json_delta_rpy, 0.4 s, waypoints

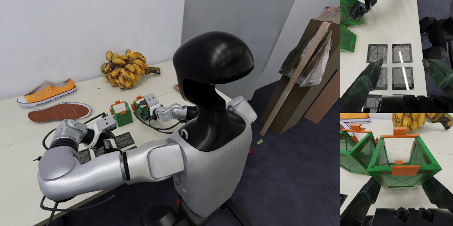R 394 -27 45, 88 5 -48, 6 -100 2, 73. L 243 178 89, -6 -64 -77, -100 8 1, 80. Camera -175 232 572, 62 -43 -66, -57 -83 0

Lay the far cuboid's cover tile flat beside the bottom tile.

{"right": {"position": {"x": 28.4, "y": 9.6, "z": 6.0}, "rotation": {"roll": 0.9, "pitch": -2.3, "yaw": -8.1}, "grip": 0.73}, "left": {"position": {"x": -0.6, "y": -0.8, "z": -0.1}, "rotation": {"roll": -0.2, "pitch": 0.0, "yaw": -0.1}, "grip": 1.00}}
